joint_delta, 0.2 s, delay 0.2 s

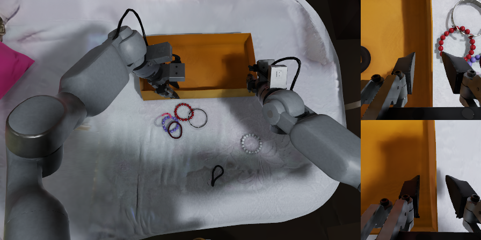R joints -27 58 -32 70 74 -18 31, 644 -207 49, 68 2 -73, -1 -100 -3, 33. L joints -6 -77 73 -36 -34 4 54, 594 43 58, -3 -43 -90, -100 3 2, 35. Camera 125 54 1104, 34 -2 -94, -5 -100 0

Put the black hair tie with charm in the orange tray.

R499501499498499501501502 L502499501500498500501501
